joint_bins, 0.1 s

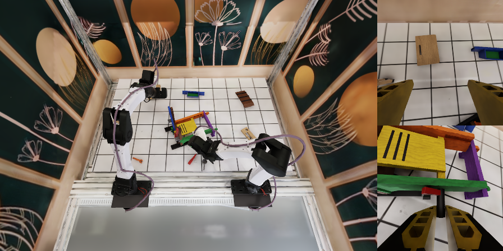R joints 62 90 40 -11 33 28, 241 -63 52, 68 9 -73, 33 -92 19, 14. L joints -11 117 97 -34 -2 -9, 523 206 135, 58 -8 -81, -6 -100 6, 92. Camera -182 3 951, 51 1 -86, -1 -100 -1

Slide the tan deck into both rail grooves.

128 128 128 128 128 128 0 128 137 124 139 128 128 254
